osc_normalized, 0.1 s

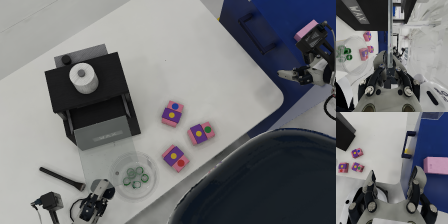R 315 -462 204, 77 10 -63, 6 -99 -8, 88. L 385 99 180, 43 -90 0, 0 0 100, 9. Camera 207 51 1052, 24 -20 -95, -65 -76 0

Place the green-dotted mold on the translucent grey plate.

[0.008, 0.159, -0.063, 0.003, 0.010, -0.021, -0.53, 0.000, 0.000, 0.000, 0.000, 0.000, 0.000, 1.00]
